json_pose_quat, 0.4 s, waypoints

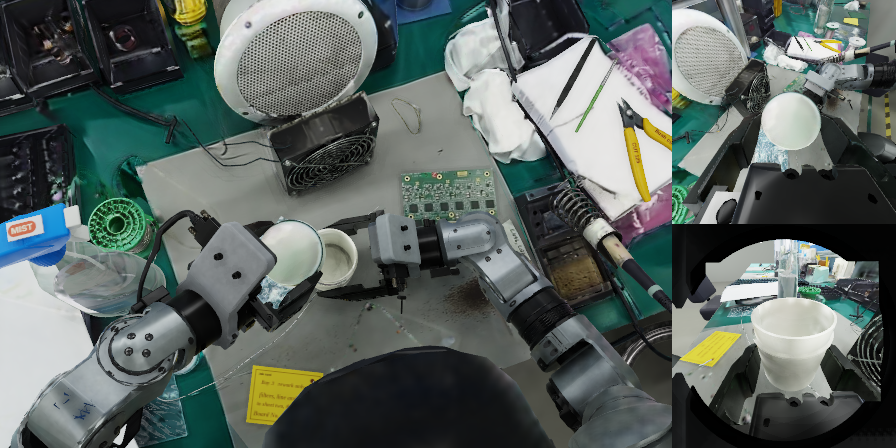R 245 1 57, 17 97 -18, 99 -17 -1, 59. L 240 34 174, 38 -77 -51, -89 -45 1, 62. Camera 113 26 714, 25 -8 -96, -29 -96 0
{"right": {"position": [0.245, 0.001, 0.057], "rotation": [0.416, -0.588, -0.493, -0.489], "gripper": 0.059}, "left": {"position": [0.240, 0.034, 0.174], "rotation": [0.266, 0.740, -0.453, 0.420], "gripper": 0.062}}

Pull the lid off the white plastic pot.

{"right": {"rotation": [0.416, -0.587, -0.493, -0.489], "gripper": 0.018}, "left": {"position": [0.257, 0.059, 0.132], "rotation": [0.258, 0.758, -0.416, 0.430], "gripper": 0.020}}
